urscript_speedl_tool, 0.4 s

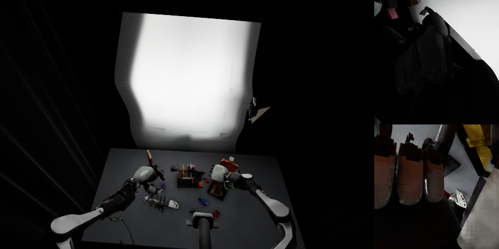R 249 1132 588, 0 100 1, 85 1 -53, 41, tips 30 108 75, 33 41 82, 25 75 10, 40 75 -2, 55 74 -17. L -100 949 461, 96 26 -13, 19 -20 96, 38, tips 34 -105 70, 35 -42 73, 16 -73 11, 30 -72 -4, 44 -72 -18. Camera 1166, 2 73 68, 100 -3 0

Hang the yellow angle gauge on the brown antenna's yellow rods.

speedl(in_tool([-0.002, -0.001, 0.011, -0.01, 0.00, 0.01]), a=5) # right
rq_move(237) # right
set_thumb([0.004, -0.031, -0.005]) # right
set_index([0.001, 0.026, -0.007]) # right
set_middle([0.000, 0.000, 0.000]) # right
set_ring([0.000, 0.000, 0.000]) # right
set_little([0.000, 0.000, 0.000]) # right
speedl(in_tool([0.000, 0.000, 0.000, 0.00, 0.00, 0.00]), a=5) # left
rq_move(141) # left
set_thumb([0.000, 0.000, 0.000]) # left
set_index([0.000, 0.000, 0.000]) # left
set_middle([0.000, 0.000, 0.000]) # left
set_ring([0.000, 0.000, 0.000]) # left
set_little([0.000, 0.000, 0.000]) # left
